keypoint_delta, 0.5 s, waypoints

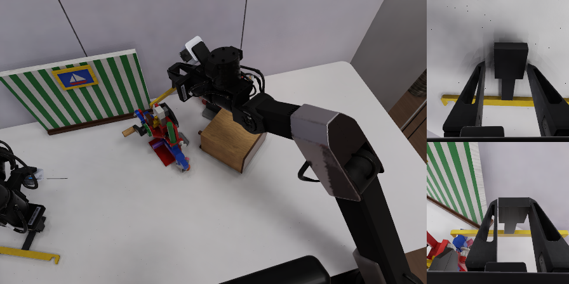R -91 473 496, -72 21 67, 68 2 73, 28. L -421 650 171, -5 100 -6, 99 4 -13, 40. Camera 663, 0 85 52, 100 0 0

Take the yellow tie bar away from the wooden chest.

R533443474516446525479445485 L501500501507501498498501500
